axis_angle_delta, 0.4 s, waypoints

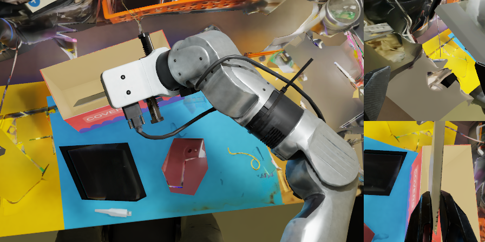R 300 34 134, -8 66 -75, 91 35 21, 7. L 160 354 254, 70 -40 -59, -47 -88 4, 82. Camera 134 6 846, 17 -9 -98, 0 -100 9

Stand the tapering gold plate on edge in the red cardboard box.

right position: 0.6 0.1 -1.6; rotation: -0.78 0.59 -0.19 5.8; gripper: 0.0
left position: 0.0 0.0 0.0
